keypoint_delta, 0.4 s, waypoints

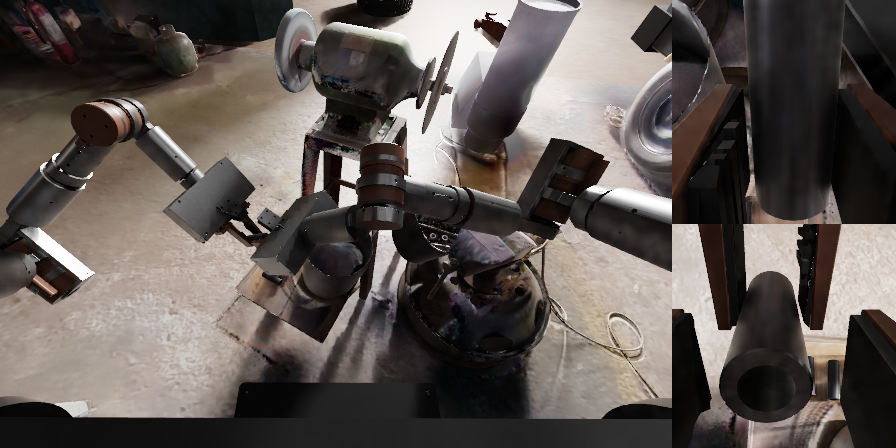R -137 468 311, -66 66 35, 46 -1 89, 35. L -177 492 330, 56 77 -30, -46 -1 -89, 21. Base. Camera 856, 0 81 59, 100 1 0

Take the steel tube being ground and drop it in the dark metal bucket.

R495505503502500503498500496 L500500500502500504497500495
